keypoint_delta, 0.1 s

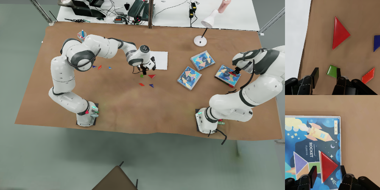R 867 1097 592, 8 99 13, 59 -15 80, 49. L 10 1116 588, 0 100 0, 12 0 -99, 39. Camera 1172, 0 95 31, 100 0 0

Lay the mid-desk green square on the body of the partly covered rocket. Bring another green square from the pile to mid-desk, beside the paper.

R448497500505498507498502487 L450498510502500496496500504
